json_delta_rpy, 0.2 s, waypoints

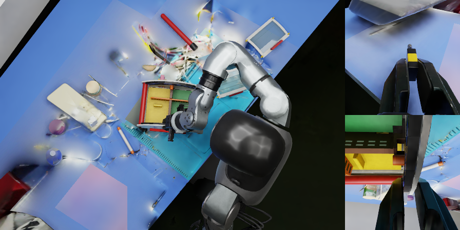R 244 27 100, 45 24 -86, -47 88 0, 10. L 161 457 31, 85 49 -20, 50 -87 0, 10. Camera 130 154 1206, 10 -15 -98, -84 -55 0

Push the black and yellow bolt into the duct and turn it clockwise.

{"right": {"position": {"x": -0.1, "y": 0.0, "z": 0.0}, "rotation": {"roll": -0.2, "pitch": 0.3, "yaw": -0.2}, "grip": 0.00}, "left": {"position": {"x": 65.1, "y": -56.5, "z": 21.8}, "rotation": {"roll": 3.1, "pitch": 0.0, "yaw": -18.1}, "grip": 0.00}}
